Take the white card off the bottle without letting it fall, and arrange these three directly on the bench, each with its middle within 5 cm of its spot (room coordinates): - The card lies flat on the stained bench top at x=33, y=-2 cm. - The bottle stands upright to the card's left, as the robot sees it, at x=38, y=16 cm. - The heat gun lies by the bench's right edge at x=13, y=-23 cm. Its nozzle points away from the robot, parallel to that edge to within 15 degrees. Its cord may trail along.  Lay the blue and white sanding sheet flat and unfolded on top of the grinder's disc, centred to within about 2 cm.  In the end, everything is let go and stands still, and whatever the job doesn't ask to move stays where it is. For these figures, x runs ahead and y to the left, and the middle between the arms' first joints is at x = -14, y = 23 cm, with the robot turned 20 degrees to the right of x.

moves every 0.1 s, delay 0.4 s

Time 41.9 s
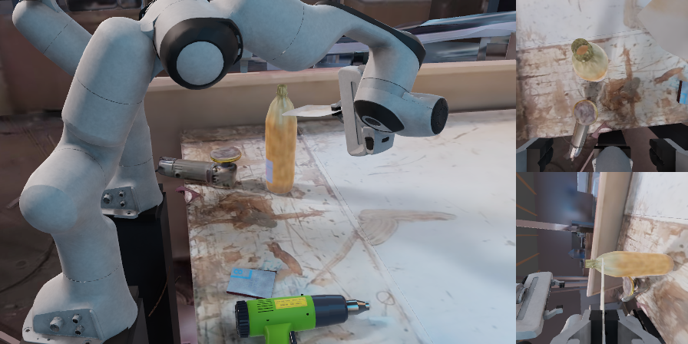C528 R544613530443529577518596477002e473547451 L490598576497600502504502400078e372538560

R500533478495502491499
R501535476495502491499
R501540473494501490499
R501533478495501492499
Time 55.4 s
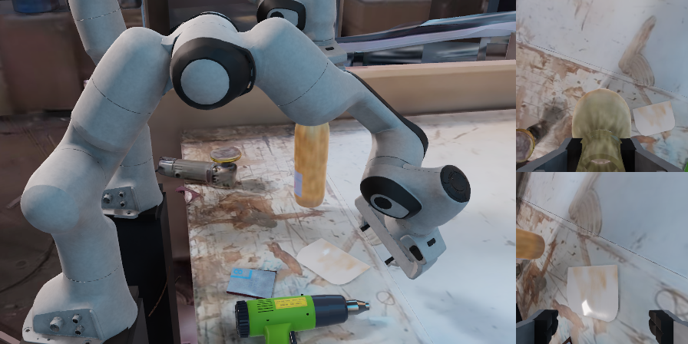C528 R563668476472582550555556438077e480555447 L535614549502600502549501413027e420527559

L511510489499497502490
L510511490499497501490
L509509490
L508509492
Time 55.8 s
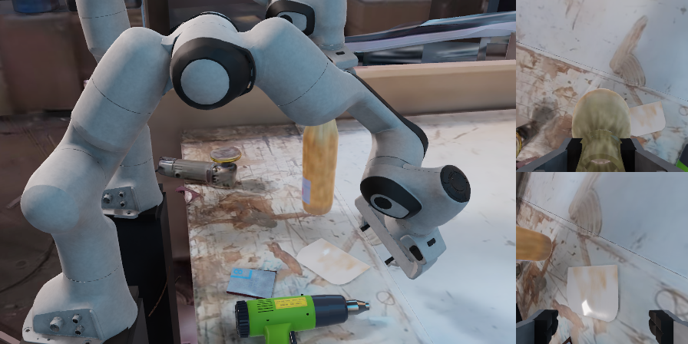C528 R563668476472582550555556438077e480555447 L539615544501600501549500413027e424528559

L507510494
L507510495
L506508495
L505506495
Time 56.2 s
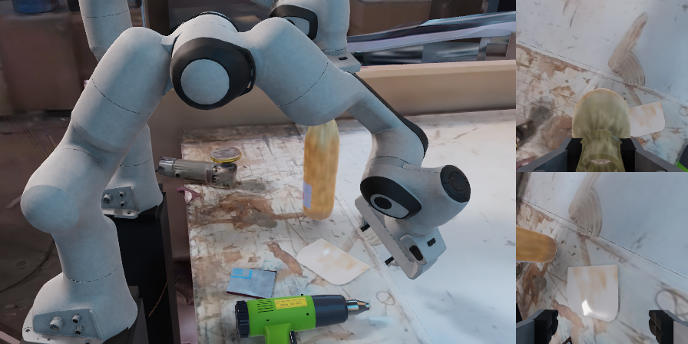C528 R563668476472582550555556438077e480555447 L540618542501600500549500413027e427528559

L504504495
L504503496
L504503496
L504502498
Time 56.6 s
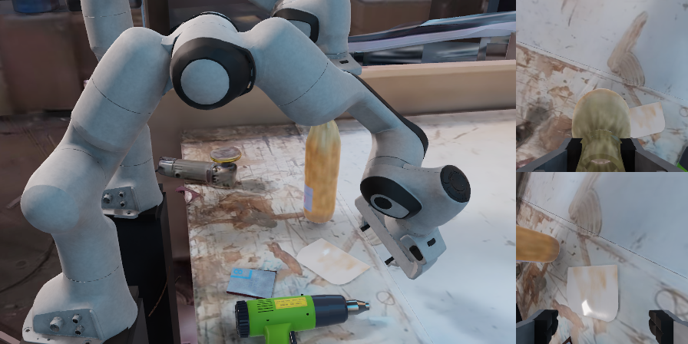C528 R563668476472582550555556438077e480555447 L540619542501600500549500413027e428529559

L504501500500499501529
L503499502500500501529
L502499503500500501527
L496505503500500502506
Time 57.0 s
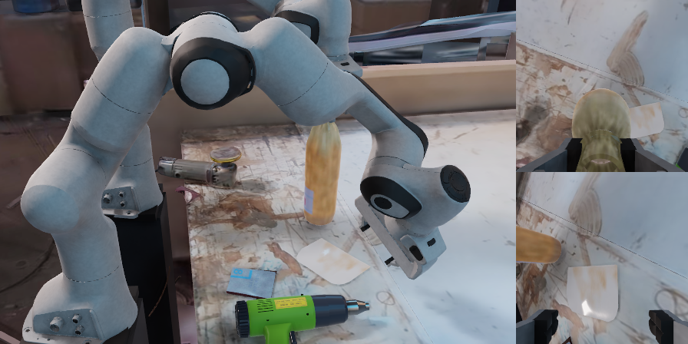C528 R563668476472582550555556438077e480555447 L541620541501600500551500414027e429529559

L491512502500501504500
L490513501500501504500
L492511500500501503500
L494508500
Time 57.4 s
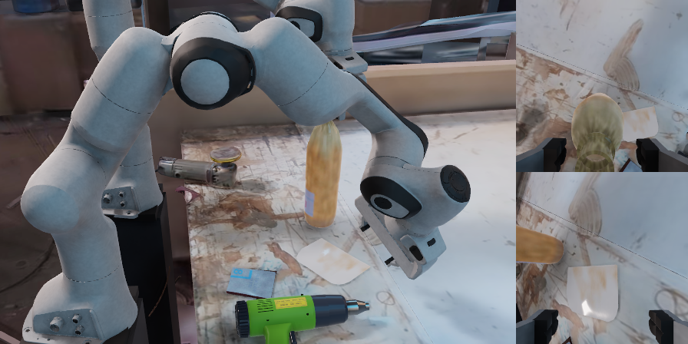C528 R563668476472582550555556438077e480555447 L544617541504600500552498414056e429529559

L497504500
hold
hold
hold
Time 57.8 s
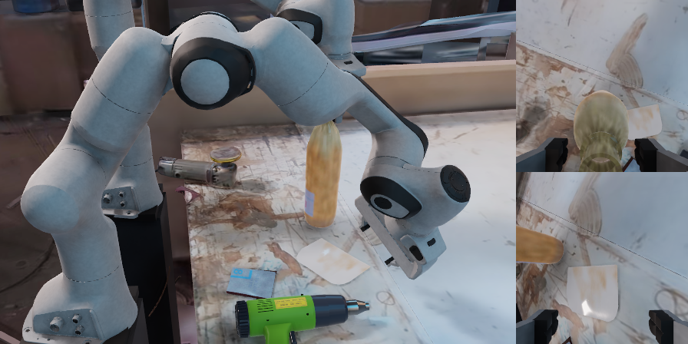C528 R563668476472582550555556438077e480555447 L542620541500600500551500414055e430529559

hold
hold
hold
hold
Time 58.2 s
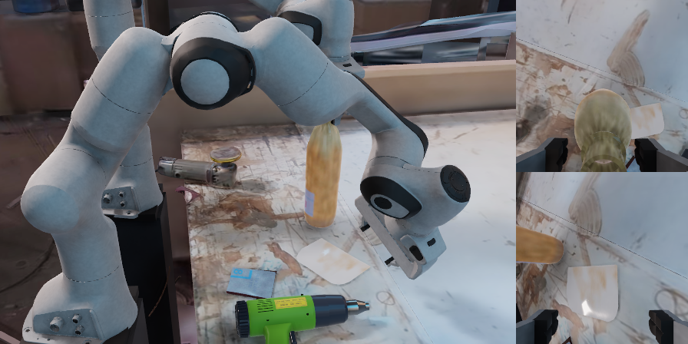C528 R563668476472582550555556438077e480555447 L541621541500600500551500414055e430529559

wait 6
L500491500
L500484500
L498468498
L495454495500501501500
L485461484500506502500
L476473473500509502500
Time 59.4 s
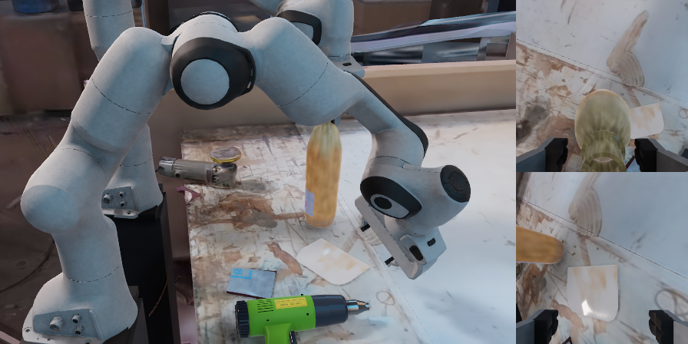C528 R563668476472582550555556438077e480555447 L542619541501600500551500414055e428529559

L468488463500512502500
L473498470500509503500
L471509472500509503485
L470516473500510503485
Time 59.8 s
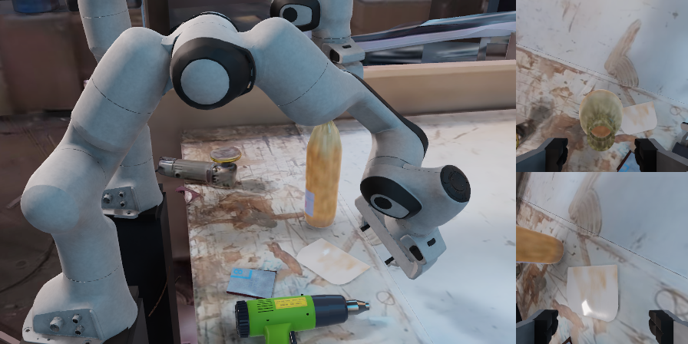C528 R563668476472582550555556438077e480555447 L540608539502600500547499412055e424528558

L467520470500511502500
L474516477500508501506
L477521478500508500500
L479527479500508499500
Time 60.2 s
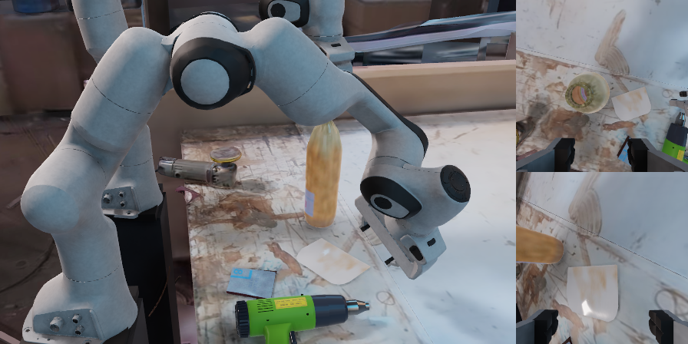C528 R563668476472582550555556438077e480555447 L533608529501600500538499407034e419528557

L478535477500509499500
L482529482500506499500
L482531482499506500500
L483534482499507500500
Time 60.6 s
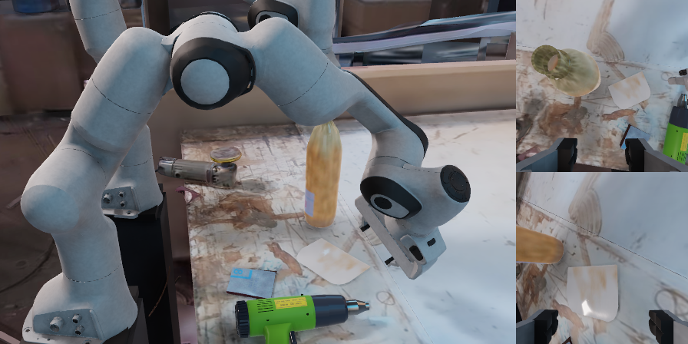C528 R563668476472582550555556438077e480555447 L527613521499600500529500404039e417527556

L483539479499508500500
L487533482499506500500
L487535481499506500500
L487537480499506500500
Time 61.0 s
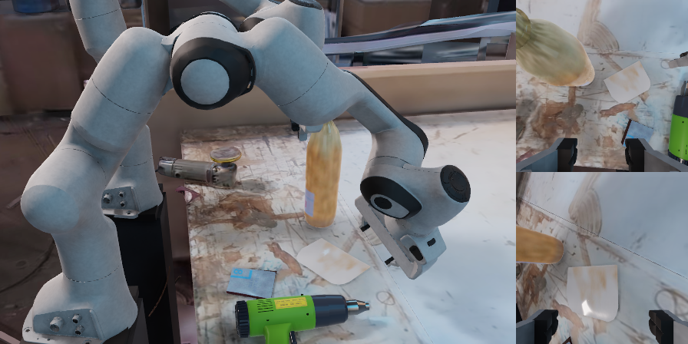C528 R563668476472582550555556438077e480555447 L522622516500600501522501402039e417527555

L485542477499507500500
L487534481499506500500
L487536480500507500500
L487538480500507500500
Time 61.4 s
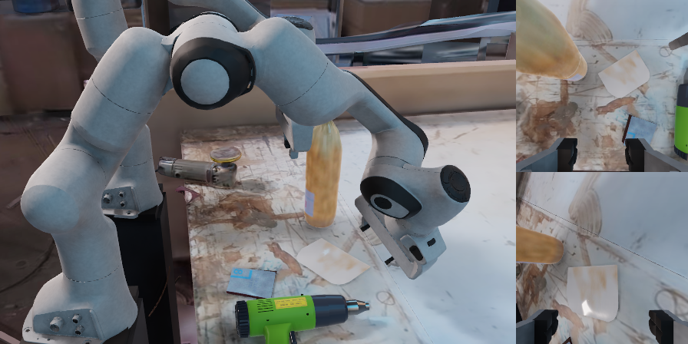C528 R563668476472582550555556438077e480555447 L517631512500600500516500401039e419528554

L485542478500508500500
L488535482501507500500
L488537481501507500500
L488538480501507500500
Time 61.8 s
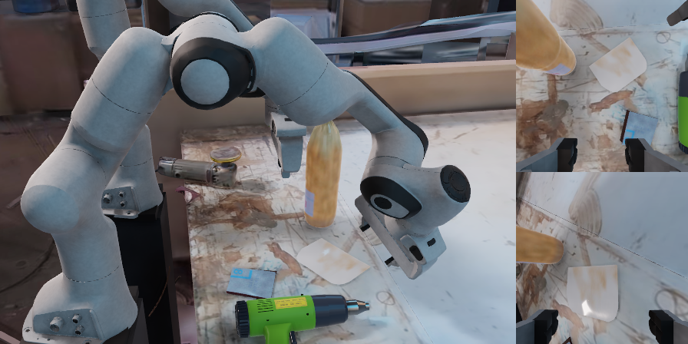C528 R563668476472582550555556438077e480555447 L513641507500600499510499400039e423528553

L485543477501507500500
L488535480501505500500
L487537479500505500500
L487539478500506500500
